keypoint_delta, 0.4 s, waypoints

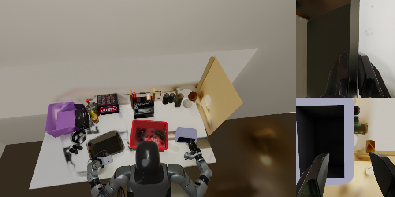R 327 1111 339, -29 19 94, 3 -98 20, 53. L -263 1188 261, 37 74 56, 30 47 -83, 9. Camera 1227, 2 84 54, 100 -2 0

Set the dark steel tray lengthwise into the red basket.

R500500500501500500501500500 L504459495490479535497482516
